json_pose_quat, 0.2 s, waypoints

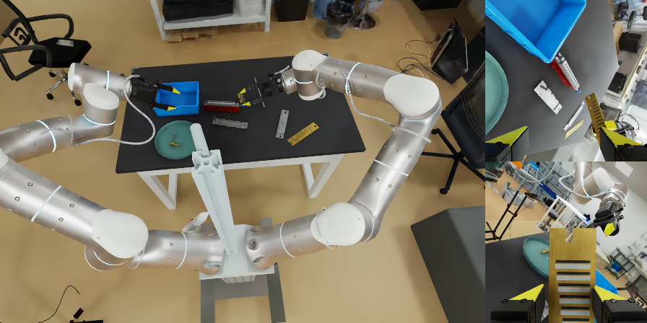R 624 -89 179, -9 95 -29, 73 26 63, 42. L 613 216 207, 14 -82 -56, 46 -45 77, 63. Camera -173 -29 1036, 48 -3 -88, -9 -100 -2
{"right": {"position": [0.624, -0.089, 0.179], "rotation": [0.269, -0.297, -0.747, -0.530], "gripper": 0.042}, "left": {"position": [0.613, 0.216, 0.207], "rotation": [0.467, 0.849, 0.240, -0.051], "gripper": 0.063}}

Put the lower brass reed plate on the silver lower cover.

{"right": {"position": [0.632, -0.077, 0.184], "rotation": [0.298, -0.301, -0.715, -0.555], "gripper": 0.000}, "left": {"position": [0.612, 0.176, 0.216], "rotation": [0.489, 0.829, 0.259, -0.077], "gripper": 0.062}}
